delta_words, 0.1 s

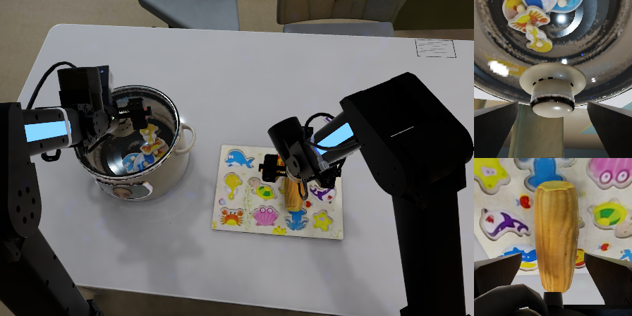R 95 805 367, 6 94 33, -99 1 15, 80. L -288 655 445, -5 79 61, -100 1 -10, 71. Camera 850, -5 89 46, 100 6 0

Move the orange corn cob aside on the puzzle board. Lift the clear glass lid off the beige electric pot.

R left 3 down 14 away 1 ccw 1 close 3 L left 1 down 9 tipaway 0 close 3
